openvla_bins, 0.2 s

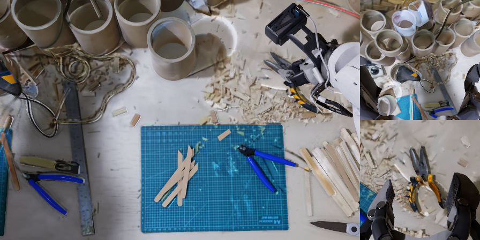R 231 -119 884, -25 -21 95, 75 -66 5, 77. L -321 -126 611, 22 -68 70, 97 24 -6, 120. Camera 952, 0 -17 -98

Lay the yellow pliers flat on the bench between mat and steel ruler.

124 128 156 105 138 100 124 128 128 128 128 128 128 255
